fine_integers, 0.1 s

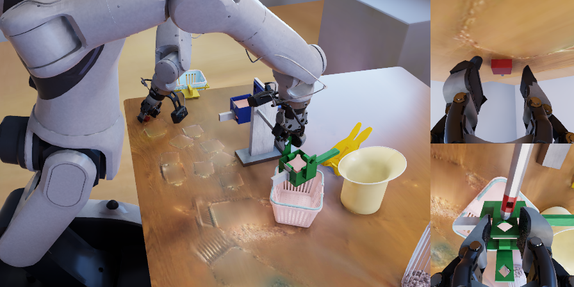R 500 -100 172, 1 16 -99, 85 51 9, 30. L 78 296 17, -45 22 -87, -43 -90 0, 42. Camera 282 -989 822, 3 81 -59, 100 -3 0
49985,-9990,17186,-14976,-26689,-2263,3043,7844,29561,1736,-28539,6509,7632,4157

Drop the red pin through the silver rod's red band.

49870,-10038,17003,-14978,-26689,-2215,1191,7941,29559,1727,-28550,6528,7597,648
